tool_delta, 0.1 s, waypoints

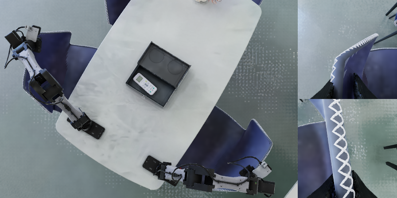R 502 1752 -63, 30 90 33, 65 6 -76, 19. L -576 1750 609, 14 78 61, 96 4 -27, 22. Camera 1835, 0 99 17, 100 0 0

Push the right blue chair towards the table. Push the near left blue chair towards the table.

R494464474508505503481 L528555511479502503478
